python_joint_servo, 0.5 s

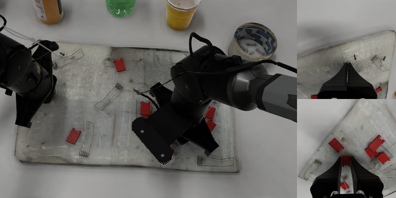R joints 37 113 -64 1 46 -92, 267 -91 25, -1 2 -100, 77 64 1, 17. L joints -26 108 -57 4 26 -105, 341 142 27, 25 -12 -96, 94 -22 27, 0. Camera -3 4 710, 44 -6 -89, 0 -100 7
right.servo_j([0.649, 1.971, -1.114, 0.011, 0.795, -1.607])
right.gripper.move(0.017)
left.servo_j([-0.462, 1.893, -1.001, 0.067, 0.455, -1.834])
left.gripper.move(0.000)

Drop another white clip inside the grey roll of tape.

right.servo_j([0.650, 1.980, -1.134, 0.009, 0.815, -1.605])
right.gripper.move(0.022)
left.servo_j([-0.456, 1.918, -0.980, 0.066, 0.448, -1.829])
